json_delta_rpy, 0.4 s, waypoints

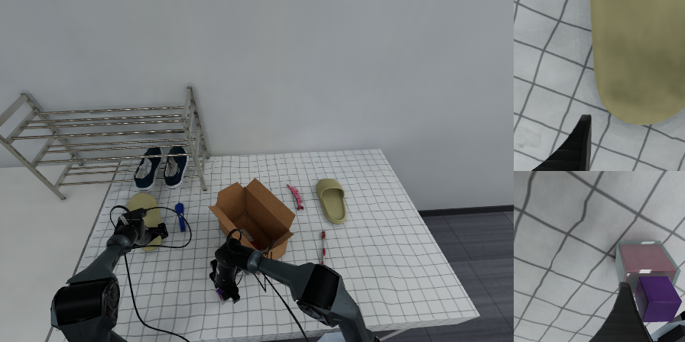R 185 85 64, -16 18 -97, -83 -56 3, 46. L 366 365 80, 33 15 -93, 40 -92 -1, 99. Camera -73 -9 926, 67 -3 -74, -4 -100 1

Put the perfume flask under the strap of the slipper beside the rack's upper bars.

{"right": {"position": {"x": 2.1, "y": 1.1, "z": 1.0}, "rotation": {"roll": 0.8, "pitch": -0.6, "yaw": 0.2}, "grip": 0.42}, "left": {"position": {"x": 0.0, "y": 0.0, "z": -0.1}, "rotation": {"roll": 0.0, "pitch": 0.1, "yaw": 0.0}, "grip": 1.00}}
